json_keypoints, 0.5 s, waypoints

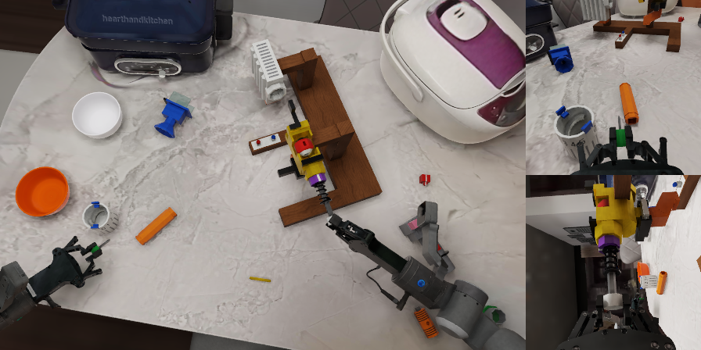R 351 -80 183, 45 89 3, -1 4 -100, 22. L 237 388 81, 74 -60 -29, -63 -77 -2, 10. Camera 178 29 949, 30 5 -95, 16 -99 0
{"right": {"points": [297.4, -187.0, 179.8, 351.1, -80.4, 204.0, 350.7, -78.9, 162.1]}, "left": {"points": [148.2, 460.4, 115.9, 227.9, 376.7, 80.3, 247.0, 399.9, 80.9]}}

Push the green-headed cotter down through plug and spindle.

{"right": {"points": [297.3, -187.1, 179.9, 351.0, -80.1, 193.1, 350.8, -79.4, 173.1]}, "left": {"points": [288.3, 402.3, 166.4, 321.7, 293.4, 127.4, 340.3, 299.6, 131.3]}}
